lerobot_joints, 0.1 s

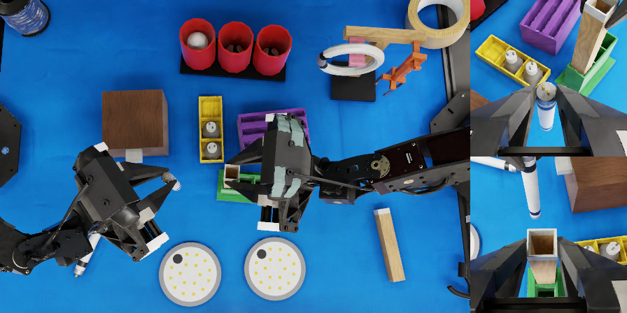R joints 16 -1 32 -69 18 81, -66 1 173, 8 81 -59, 100 -10 1, 21. L joints -36 -4 38 67 57 -111, -72 94 172, 47 -67 -57, -82 -57 0, 14. Camera -145 21 757, 17 -4 -98, -1 -100 4
{"right_j1.pos": 16.1, "right_j2.pos": -0.5, "right_j3.pos": 31.7, "right_j4.pos": -69.2, "right_j5.pos": 18.3, "right_j6.pos": 80.6, "right_grip.pos": 35, "left_j1.pos": -35.9, "left_j2.pos": -4.5, "left_j3.pos": 37.5, "left_j4.pos": 67.1, "left_j5.pos": 57.3, "left_j6.pos": -110.6, "left_grip.pos": 23}

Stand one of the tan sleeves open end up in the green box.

{"right_j1.pos": 16.1, "right_j2.pos": -0.3, "right_j3.pos": 31.9, "right_j4.pos": -69.2, "right_j5.pos": 18.2, "right_j6.pos": 80.7, "right_grip.pos": 27, "left_j1.pos": -35.9, "left_j2.pos": -4.5, "left_j3.pos": 37.5, "left_j4.pos": 67.1, "left_j5.pos": 57.3, "left_j6.pos": -110.6, "left_grip.pos": 0}
